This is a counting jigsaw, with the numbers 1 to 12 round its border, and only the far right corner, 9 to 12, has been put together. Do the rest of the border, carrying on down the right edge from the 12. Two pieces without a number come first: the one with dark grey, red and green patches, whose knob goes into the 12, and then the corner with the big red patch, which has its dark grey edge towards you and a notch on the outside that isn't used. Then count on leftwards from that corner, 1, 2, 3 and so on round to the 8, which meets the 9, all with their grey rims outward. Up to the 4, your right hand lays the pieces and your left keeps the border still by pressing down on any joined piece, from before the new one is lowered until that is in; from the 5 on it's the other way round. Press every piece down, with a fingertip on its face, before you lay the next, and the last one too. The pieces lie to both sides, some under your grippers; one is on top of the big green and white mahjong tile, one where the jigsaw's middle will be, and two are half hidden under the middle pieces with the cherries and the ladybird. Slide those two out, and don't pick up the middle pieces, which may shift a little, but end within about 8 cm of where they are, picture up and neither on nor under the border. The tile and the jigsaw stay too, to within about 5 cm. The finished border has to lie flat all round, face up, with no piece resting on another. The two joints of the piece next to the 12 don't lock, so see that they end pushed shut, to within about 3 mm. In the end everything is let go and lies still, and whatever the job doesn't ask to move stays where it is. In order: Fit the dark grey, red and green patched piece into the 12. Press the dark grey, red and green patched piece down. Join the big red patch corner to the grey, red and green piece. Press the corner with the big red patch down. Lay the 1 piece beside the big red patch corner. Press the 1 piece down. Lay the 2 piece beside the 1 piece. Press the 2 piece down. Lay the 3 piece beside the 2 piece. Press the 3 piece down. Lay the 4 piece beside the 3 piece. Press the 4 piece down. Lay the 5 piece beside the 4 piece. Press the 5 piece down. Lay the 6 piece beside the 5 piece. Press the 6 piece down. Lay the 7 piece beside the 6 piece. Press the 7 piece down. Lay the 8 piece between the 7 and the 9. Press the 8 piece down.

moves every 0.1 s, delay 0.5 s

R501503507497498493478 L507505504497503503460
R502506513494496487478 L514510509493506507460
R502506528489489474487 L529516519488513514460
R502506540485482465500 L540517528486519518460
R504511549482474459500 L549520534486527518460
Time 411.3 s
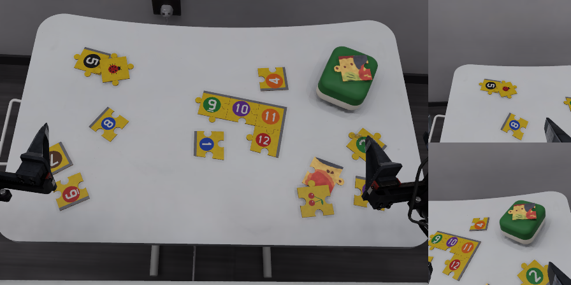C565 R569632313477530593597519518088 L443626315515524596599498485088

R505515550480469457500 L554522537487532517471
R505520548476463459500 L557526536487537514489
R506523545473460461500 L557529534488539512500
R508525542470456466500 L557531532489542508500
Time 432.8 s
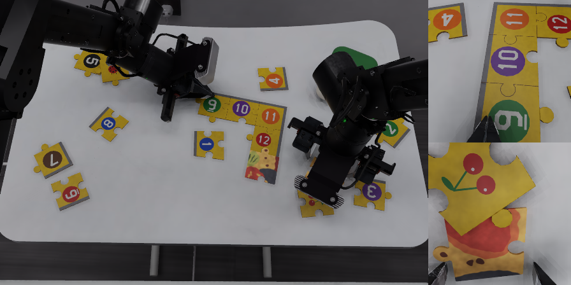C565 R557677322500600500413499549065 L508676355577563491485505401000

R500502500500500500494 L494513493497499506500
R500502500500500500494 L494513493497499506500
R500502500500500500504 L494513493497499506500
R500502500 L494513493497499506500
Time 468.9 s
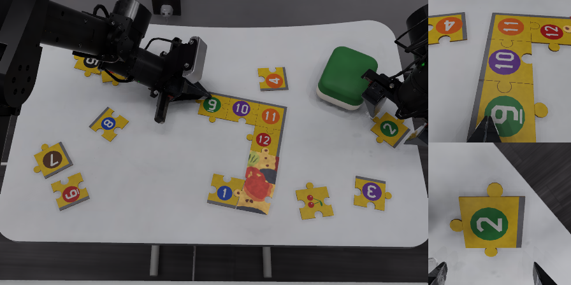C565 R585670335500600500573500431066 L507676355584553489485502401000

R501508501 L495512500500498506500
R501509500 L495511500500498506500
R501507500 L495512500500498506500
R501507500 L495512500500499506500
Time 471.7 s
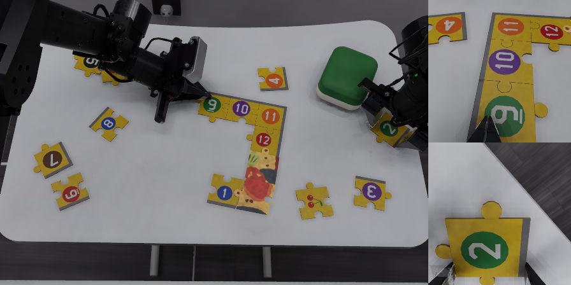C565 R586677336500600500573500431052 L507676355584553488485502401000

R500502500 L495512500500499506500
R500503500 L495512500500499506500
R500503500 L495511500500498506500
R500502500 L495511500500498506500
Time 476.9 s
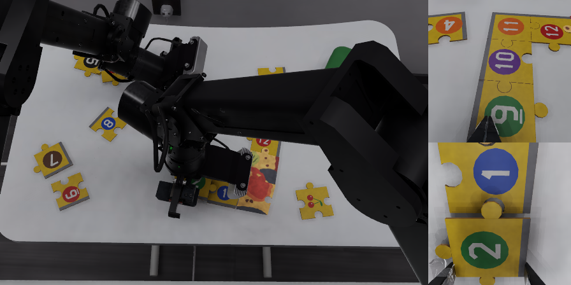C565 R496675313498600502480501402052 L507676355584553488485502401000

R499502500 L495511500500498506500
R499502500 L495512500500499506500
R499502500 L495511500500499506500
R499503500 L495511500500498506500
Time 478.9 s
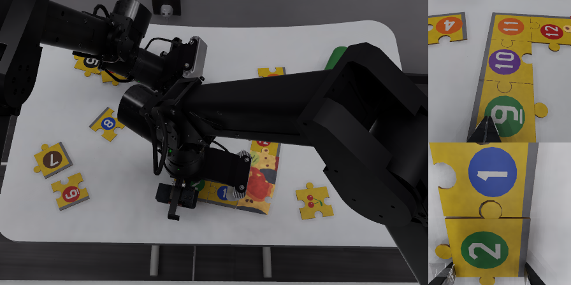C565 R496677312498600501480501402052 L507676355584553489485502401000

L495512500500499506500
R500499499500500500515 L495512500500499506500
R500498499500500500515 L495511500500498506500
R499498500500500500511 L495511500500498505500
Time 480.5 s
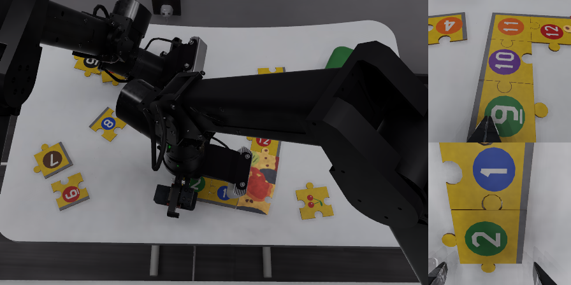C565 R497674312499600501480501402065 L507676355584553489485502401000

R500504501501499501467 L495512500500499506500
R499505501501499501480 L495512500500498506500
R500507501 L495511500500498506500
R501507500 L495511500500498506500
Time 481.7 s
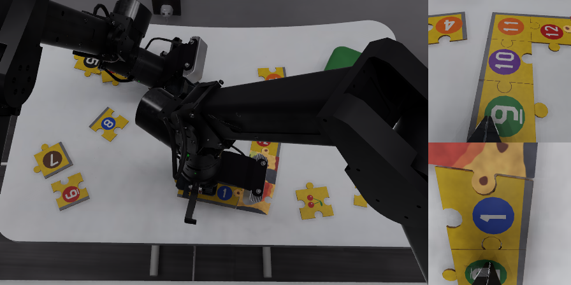C565 R502677311499600502480502402000 L507676355584553488485502401000

R504512497 L495512499500498506500
R504512497 L495512500500498506500
R504511497 L495511500500499506500
R504511497 L495511500500499506500
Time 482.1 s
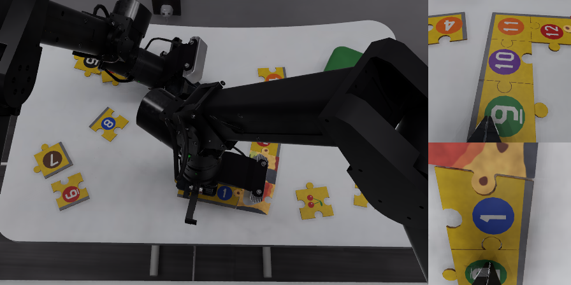C565 R502677311498600502480502402000 L507676355584553489485502401000

R504512497 L495511500499498506500
R504511497 L495511500500498505500
R504511497 L495512500500499505500
R504512497 L495511500500499506500
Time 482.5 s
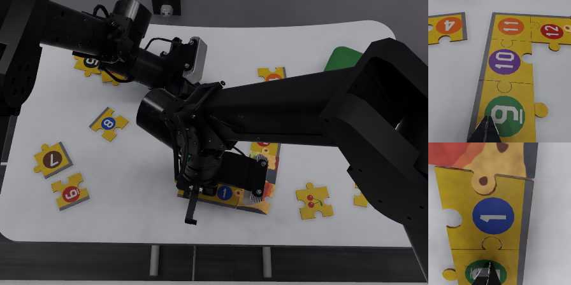C565 R502677311498600502480502402000 L507676355584553489485502401000

R504511497 L495511500500498506500
R504511497 L495512500500498506500
R504512497 L495511500500498506500
R504512497 L495511500500499506500
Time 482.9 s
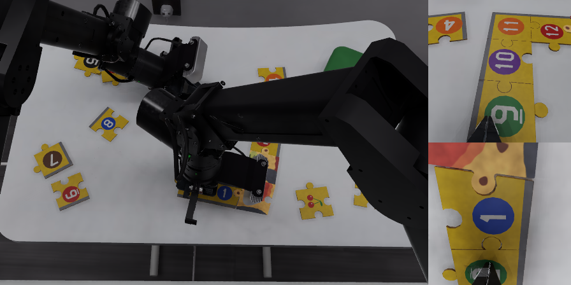C565 R502677311498600502480502402000 L507676355584553489485502401000

R504511497 L495511500500499506500
R501505499 L495511500500498506500
R498498501 L495511500500498505500
R499492501 L495511500500499505500
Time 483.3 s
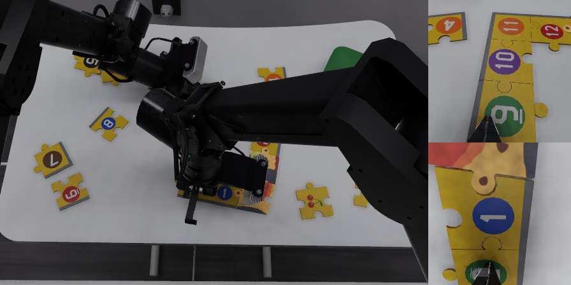C565 R502677311498600502480502402000 L507676355584553489485502401000

R500486501 L495511500500499505500
R507484499500493499540 L495512500500498506500
R512484499500485500540 L495511500500498505500
R526488499500469499540 L495511500500498506500
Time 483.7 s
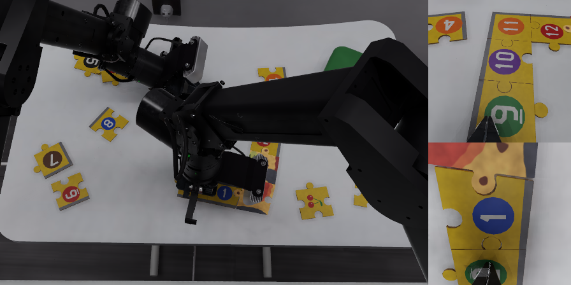C565 R502677311499600502480502402000 L507676355584553489485502401000

R537491498500456499536 L495511500500499506500
R543493499500445500523 L495512500500499506500
R544494500501440501510 L495512499499498506500
R545496499501437501500 L495511500500498505500
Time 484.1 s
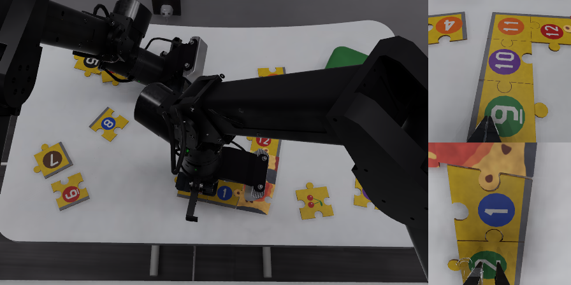C565 R503674311500600501484501401021 L507676355584553489485502401000

R544497499501436501500 L495511500500499505500
R544497499500436501500 L495512500500499506500
R544497499500436501500 L495511500500498506500
R544498499500436501500 L495511500500498506500
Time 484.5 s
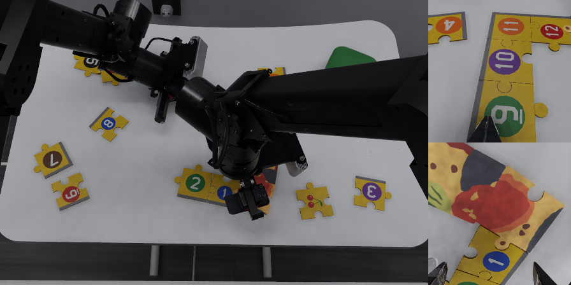C565 R517671310502600500527500404065 L507676355584553489485502401000

R545498499500436501500 L495512500500498506500
R545498499500436501500 L495511500500499506500
R544498499500435501500 L495511500500499506500
R544498499500435502500 L495512500500498506500
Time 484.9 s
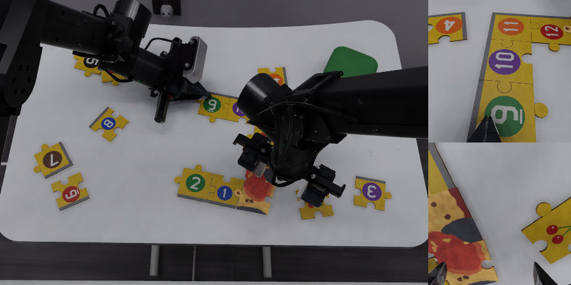C565 R536671309501600500586499448066 L507676355584553488485502401000

R545498499500435502500 L495511500500498506500
R541499499500440502500 L495511500500499506500
R536499499500444502500 L495512500500499506500
R524499500501458502500 L495512499500498506500
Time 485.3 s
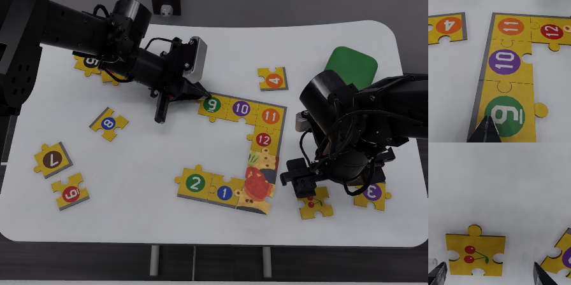C565 R556670309502600499595499530066 L507676355584553489485502401000

R514499500501470502500 L495512500500498505500
R504499501501484502500 L495511500500498506500
R499499501500493502500 L495511500500499506500
R497499501500498502500 L495512500500499506500
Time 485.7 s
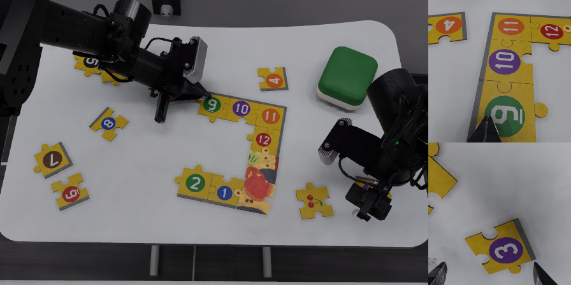C565 R574670308502600499552500586066 L507676355584553488485502401000

R496499501 L495512500499498506500
R496499501 L495511500500498505500
R496499501 L495511500500499505500
R497500500 L495511500500499506500
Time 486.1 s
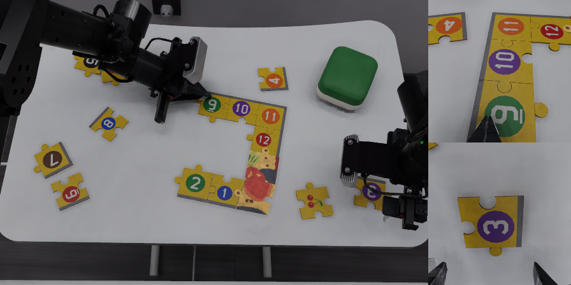C565 R580670308502600499522500597066 L507676355584553489485502401000

L495511500500498506500
L495512500500498506500
L495511500500498506500
L495512500500499506500
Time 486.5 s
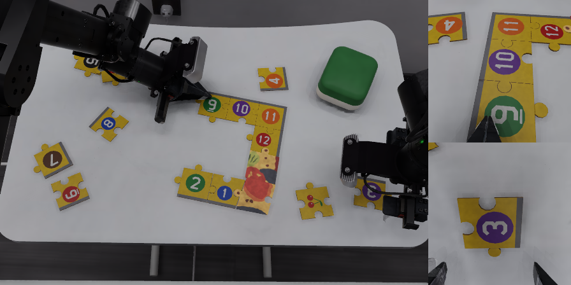C565 R580670308502600500521500598066 L507676355584553489485502401000

L495512500500499506500
L495511500500498506500
L495511500500498506500
L495512500500498506500
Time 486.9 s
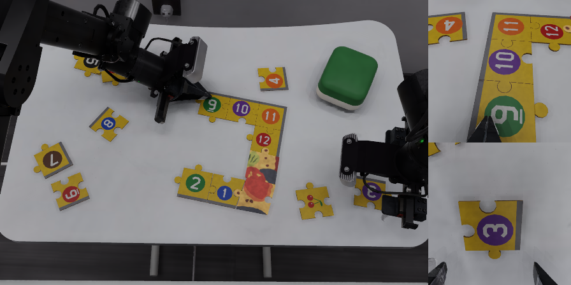C565 R579670309500600500521500598066 L507676355584553489485502401000

R500506500 L495512500500499506500
R500512500 L495512500500499506500
R501514501 L495511500500498506500
R501509503 L495511500500498506500
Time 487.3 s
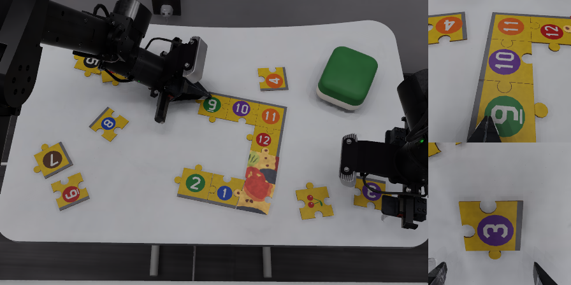C565 R579670308500600500521500598066 L507676355584553489485502401000

R501507503 L495512500500498506500
R500507503 L495512500500499506500
R500508502 L495511500500499506500
R500507502 L495511500500498506500
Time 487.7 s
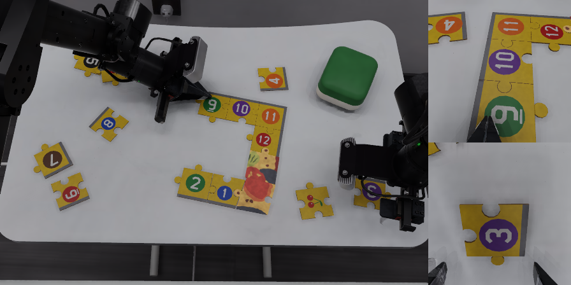C565 R579672308500600498521502598066 L507676355584553488485502401000

R501506501 L495511500500498505500
R501506501 L495512500500498506500
R500504502 L495511500500499506500
R500503502 L495511500500499506500
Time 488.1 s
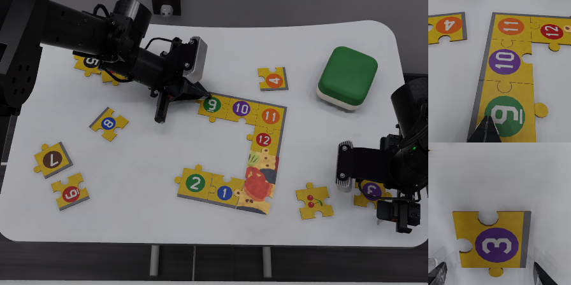C565 R579675308500600499520501598066 L507676355584553489485502401000

R500503502 L495512499500499506500
R500503502 L495511500500498505500
R500503502501500500478 L495511500500498505500
R500503502501500500478 L495511500500498506500
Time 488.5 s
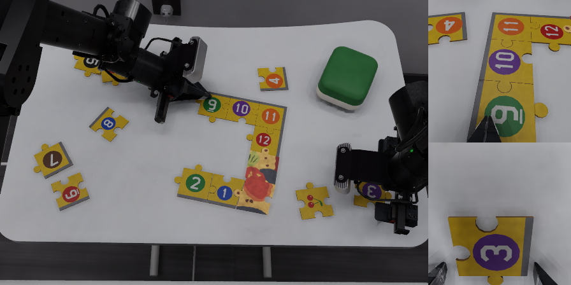C565 R579677308500600499520501598066 L507676355584553489485502401000

R500503499500500501487 L495511500500499506500
R500503498500500500493 L495512500500499506500
R500503498500500500493 L495512499500498506500
R500503498500500500493 L495511500500498506500
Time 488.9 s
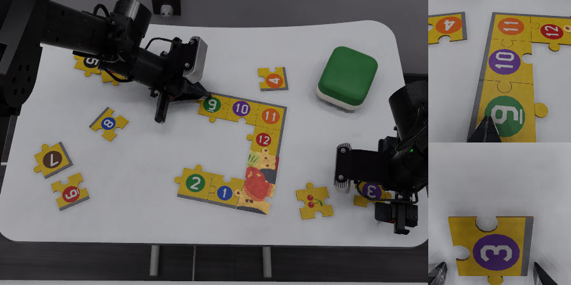C565 R579677309501600499520501598062 L507676355584553489485502401000

R500503498 L495511500500498506500
R500503498 L495512500500499506500
R500503498 L495512500500499506500
R500503498 L495511500500498506500
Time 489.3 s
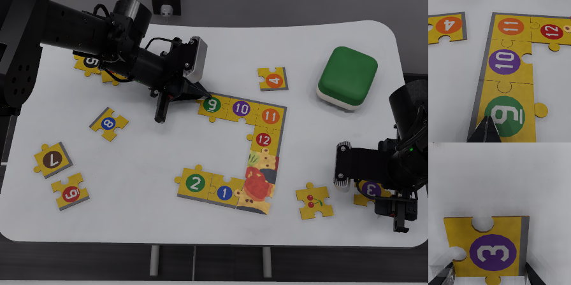C565 R579677309500600500520500598052 L507676355584553488485502401000

R500503498 L495511500500498506500
R500503498 L495512500500499506500
R500503498 L495512500500499506500
R500503498 L495511500500498506500
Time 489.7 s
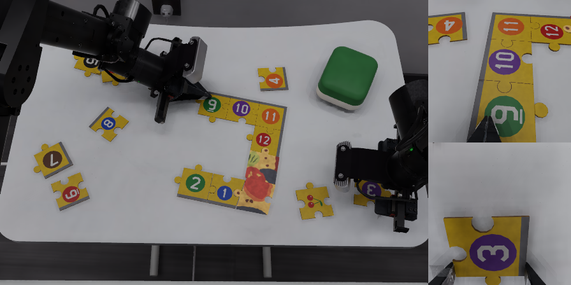C565 R579677309500600500520500598052 L507676355584553489485502401000

R500503498 L495511500500498506500
R500503498 L495512500500498506500
R500503498 L495512500500499506500
R500503498 L495511500500499506500
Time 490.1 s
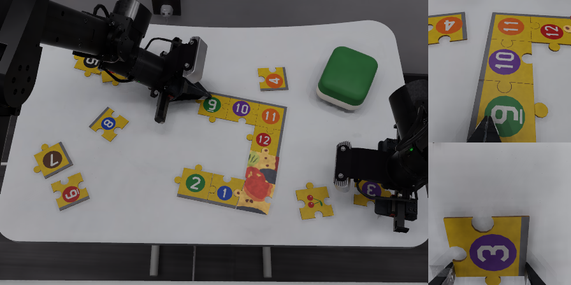C565 R579677309500600500520500598052 L507676355584553489485502401000

R500503498 L495511500500498506500
R500503498 L495511500500498506500
R500503498 L495512500500498506500
R500503498 L495512500500499506500
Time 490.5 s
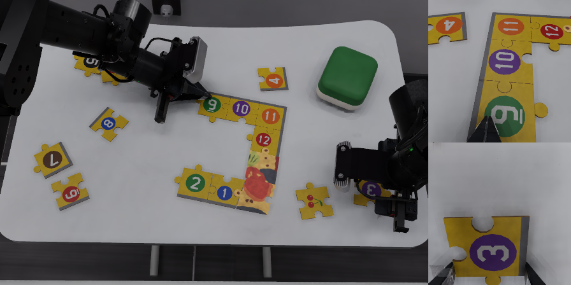C565 R579677309500600500520500598052 L507676355584553489485502401000

R500503498 L495511500500499506500
R500495498 L495511500500498506500
R500487498 L495511500500498505500
R492482500500508500490 L495512500500498505500
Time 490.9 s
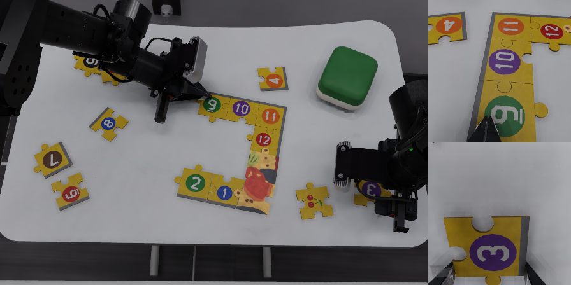C565 R579677309500600500520500598052 L507676355584553489485502401000

R484482502500515500490 L495512500500499506500
R468486503500532501490 L495511500500499506500
R456489504500546501490 L495511500500498506500
R446494505500557501490 L495512500500498506500
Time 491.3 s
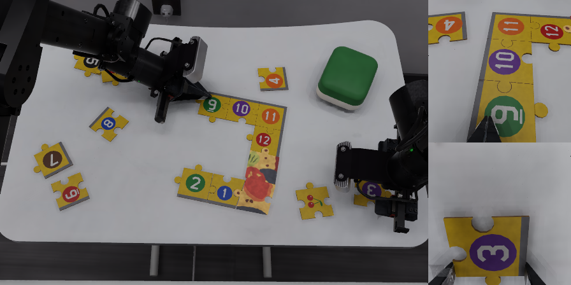C565 R579676309500600500520500598052 L507676355584553489485502401000

R443497506500563500490 L495512500500498506500
R442499506500566500490 L495511500500499506500
R443499507500566500490 L495511500500499506500
R443500507500567500490 L495512500500498506500
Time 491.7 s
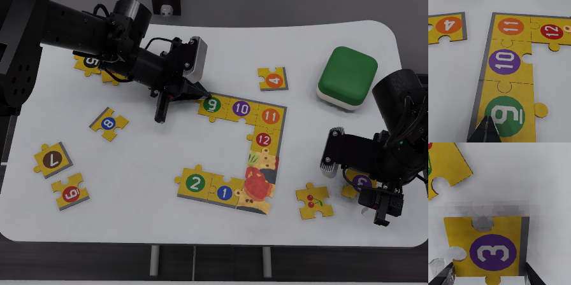C565 R571670309500600500541500591052 L507676355584553488485502401000

R442500507500566500490 L495511500500498505500
R442500507500566500490 L495511500500498505500
R443499507500566500490 L495512500500499506500
R443499507500566500490 L495511500500499506500
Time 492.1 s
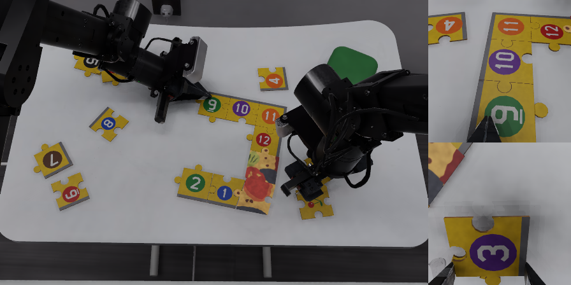C565 R551669311499600500586501551052 L507676355584553489485502401000

R443499507500565500490 L495511500500498506500
R443501507500565500490 L495511500500498506500
R444502507500565500490 L495512500500498506500
R449503507500560500490 L495512500500499506500
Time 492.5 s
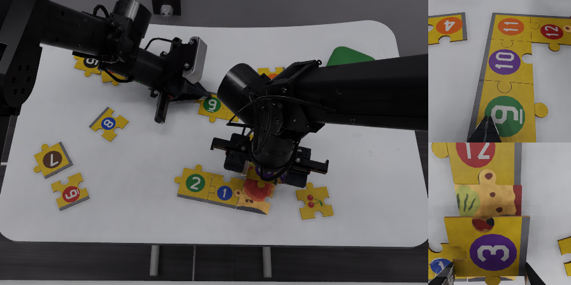C565 R525670313498600500594501467052 L507676355584553489485502401000

R455503506499555500490 L495512500500499506500
R470505505500541499490 L495511500500498506500
R482506503500529499490 L495511500500498506500
R492505501500515498490 L495512500500498506500
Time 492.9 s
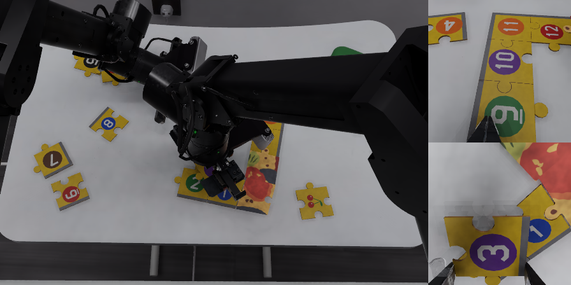C565 R502670315497600500544501410052 L507676355584553489485502401000

R496504499501507499490 L495512500500499506500
R499503498 L495511500500499506500
R499503500 L495511500500498506500
R499502503 L495512500500498506500
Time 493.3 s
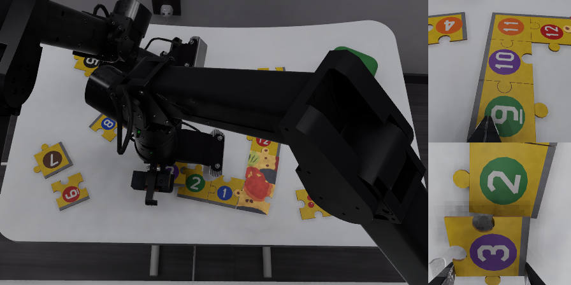C565 R486672316497600501491500400052 L507676355584553488485502401000

R500502503 L495512500500498506500
R500501503 L495511500500499506500
R500500503 L495511500500499506500
R500500503 L495512500500498506500
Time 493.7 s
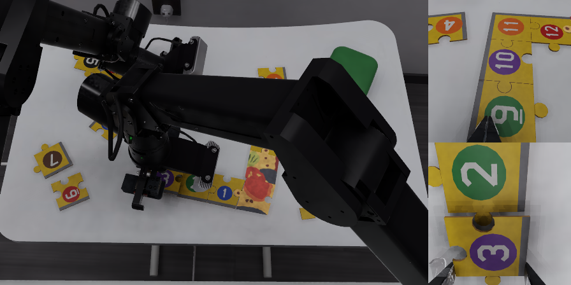C565 R484675315499600500479499402052 L507676355584553488485502401000

R500500503 L495511500500498505500
R500499503 L495511500500499506500
R500499503 L495511500500499506500
R500499502 L495512499500498506500
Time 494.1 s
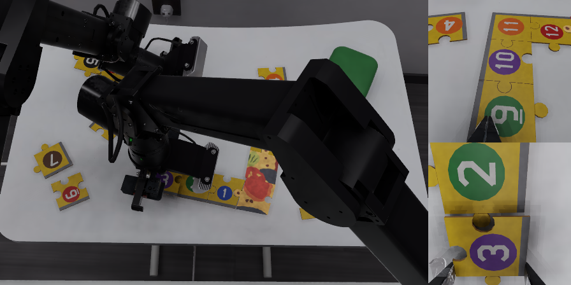C565 R483675315498600500479499402052 L507676355584553488485502401000

L495511500500498505500
L495512500500499506500
L495511500500499506500
L495511500500498506500
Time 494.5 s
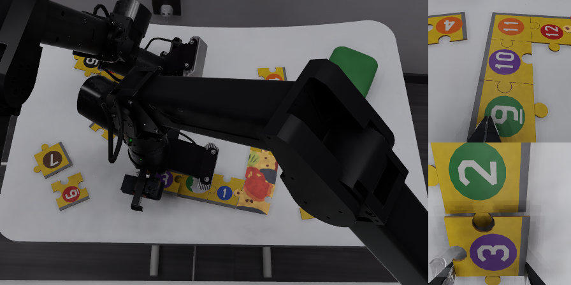C565 R483675315499600500479500402052 L507676355584553488485502401000

L495511500500498506500
L495512500500498506500
R500501500 L495512500500499506500
L495511500500499506500
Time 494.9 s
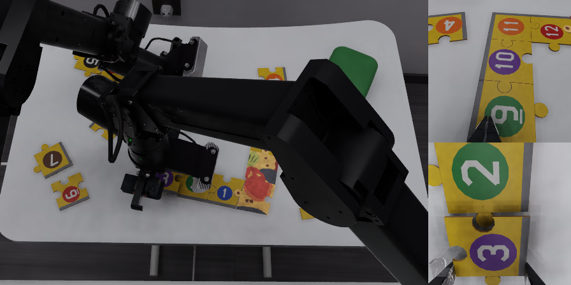C565 R483675315499600501478501402052 L507676355584553488485502401000

R500502500 L495511500500498506500
R500503500 L495512500500498505500
R499503500 L495512500500498505500
R499502500 L495511500500499506500
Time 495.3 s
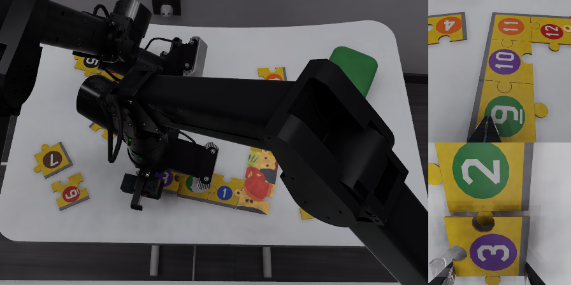C565 R483675315499600501478501402052 L507676355584553489485502401000

L495511500500499506500
R500501500 L495512500500498506500
R500502500 L495511500500498506500
R500502500 L495511500500498506500
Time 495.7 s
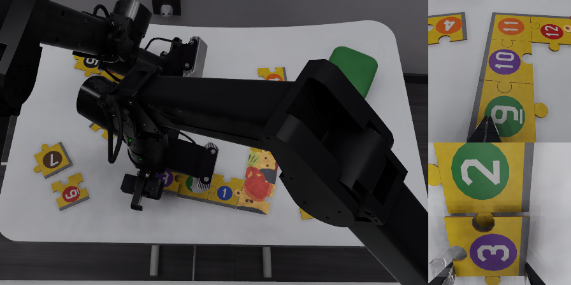C565 R483676315499600501478501402052 L507676355584553489485502401000

R501503500 L495511500500499506500
R501503499 L495512500500499506500
R501504500 L495511500500498506500
R501504499 L495511500500498505500
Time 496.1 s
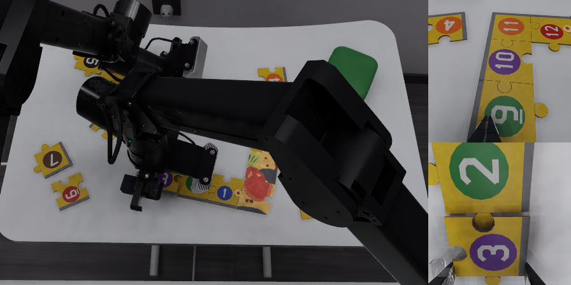C565 R483676315499600501478501402052 L507676355584553489485502401000

R501504499 L495511500500498505500
R501502500 L495511500500499506500
L495511500500499506500
L495512500500498506500
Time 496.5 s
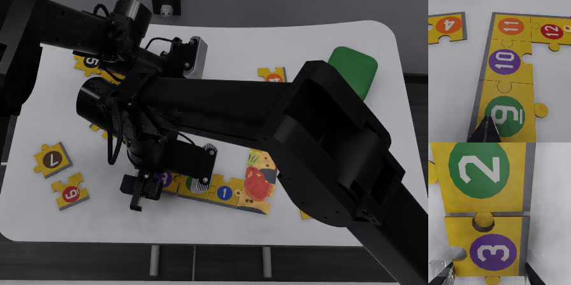C565 R483677316498600501478501402052 L507676355584553488485502401000

L495511500500498505500
L495511500500499506500
L495511500500499506500
L495512500500498506500
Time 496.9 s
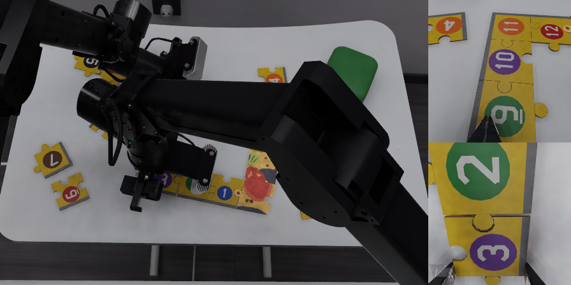C565 R483677316498600501478501402052 L507676355584553489485502401000

L495511500500498505500
L495511500500498506500
L495511500500499506500
L495512500500499506500
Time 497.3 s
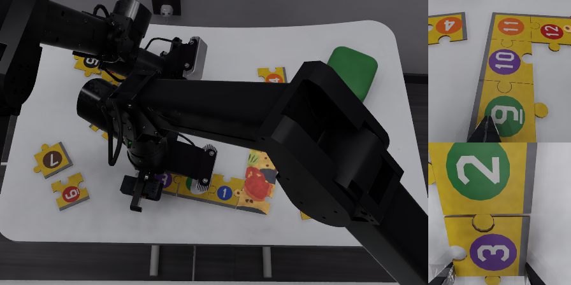C565 R483677316498600501478501402052 L507676355584553489485502401000

L495511500500498506500
L495511500500498506500
L495511500500498506500
L495511500500499506500
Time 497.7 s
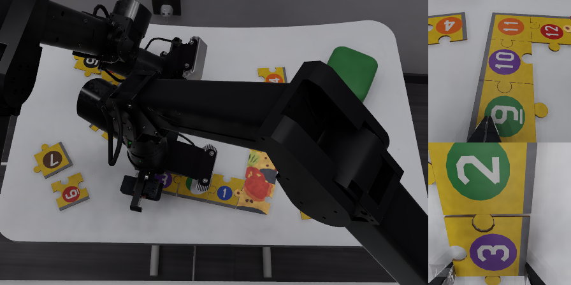C565 R483677316498600501478501402052 L507676355584553489485502401000

L495512500500499506500
R501500500500500500515 L495512500500498506500
R501499500500500500515 L495511500500498505500
R500499499500500500511 L495511500500498505500
